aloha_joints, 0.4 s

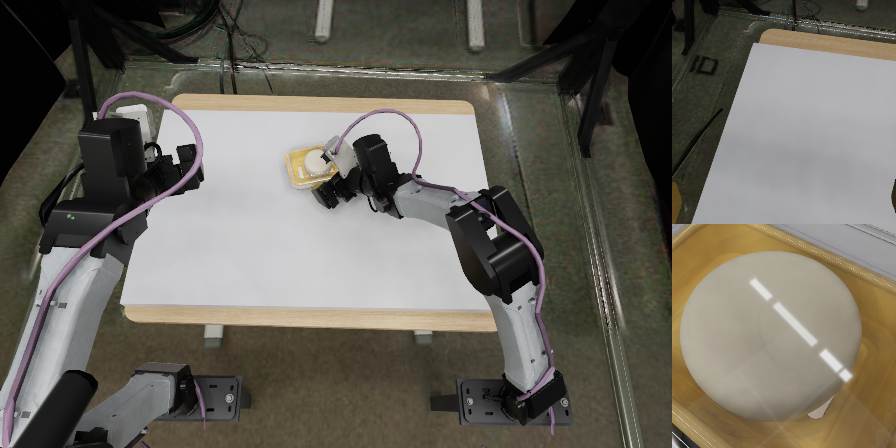R joints 32 136 88 8 -14 -12, 485 41 13, 50 60 -63, 77 -64 0, 94. L joints -3 68 68 -39 -12 -9, 350 327 277, 76 17 -62, 21 -98 0, 94. Camera -11 40 854, 40 -1 -92, 1 -100 2
[-0.050, 1.192, 1.183, -0.684, -0.205, -0.164, 1.00, 0.559, 2.379, 1.540, 0.133, -0.243, -0.201, 1.00]

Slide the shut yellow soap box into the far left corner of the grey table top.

[-0.050, 1.192, 1.183, -0.684, -0.205, -0.164, 1.00, 0.699, 2.582, 1.929, -0.035, -0.062, -0.045, 1.00]
